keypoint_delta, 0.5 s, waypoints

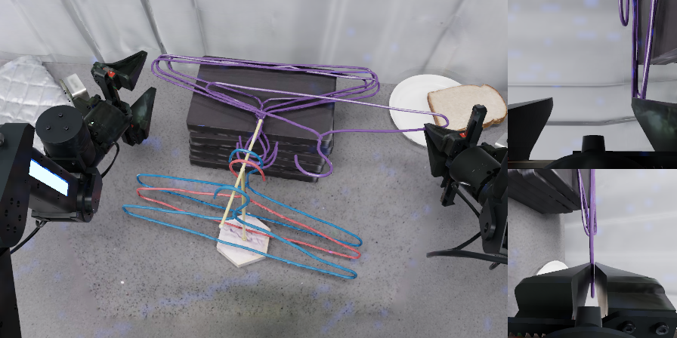R 280 657 456, -33 35 88, 4 -92 38, 4. L -161 642 546, 46 0 89, 1 100 0, 85. Camera 872, 1 86 51, 100 -1 0

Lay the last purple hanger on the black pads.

R437540550512445524510450510 L500500500500496500500505500
